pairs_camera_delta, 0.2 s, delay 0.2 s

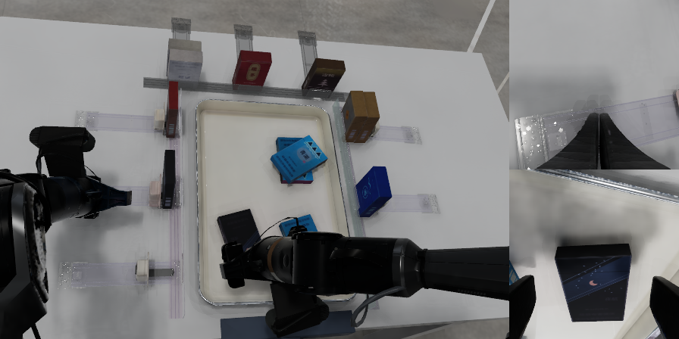R 3 132 709, -31 14 94, -92 18 -33, 79. L -240 35 734, 9 -1 100, 99 4 -9, 0. Camera 719, 21 -45 -87

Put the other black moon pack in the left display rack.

R: position x=-1 y=+1 z=+6 rotation rx=+1.3 ry=-0.2 rz=-1.3 grip=-1 | L: position x=-2 y=+11 z=+3 rotation rx=-2.0 ry=-0.8 rz=-0.1
